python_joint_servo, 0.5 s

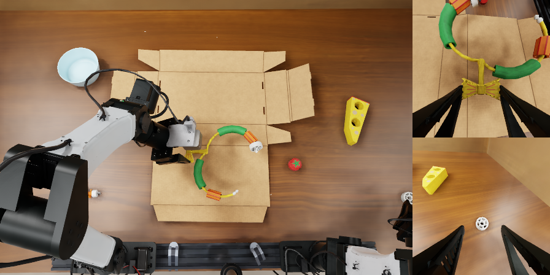R joints -100 85 20 1 -57 -68, 107 -498 68, 79 -36 -49, -35 -93 12, 62. L joints -13 101 54 -39 37 78, 262 79 64, -10 -60 -79, -100 7 7, 61. Camera 65 30 788, 30 0 -95, -1 -100 0
right.servo_j([-1.739, 1.476, 0.346, 0.026, -0.991, -1.193])
right.gripper.move(0.062)
left.servo_j([-0.219, 1.769, 0.947, -0.680, 0.645, 1.359])
left.gripper.move(0.061)

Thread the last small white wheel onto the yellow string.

right.servo_j([-1.742, 1.476, 0.340, 0.018, -1.007, -1.195])
left.gripper.move(0.050)
